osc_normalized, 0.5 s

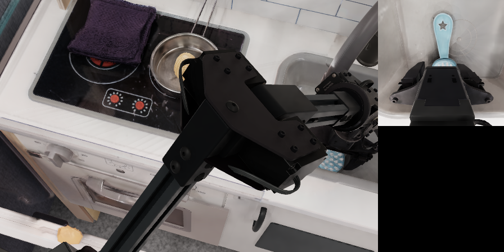R 286 -222 27, 0 -1 -100, 3 -100 1, 55. Camera -1 -104 659, 39 12 -91, 30 -95 0

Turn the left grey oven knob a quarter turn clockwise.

[-0.021, -0.005, 0.246, -0.001, -0.003, 0.002, -0.98]
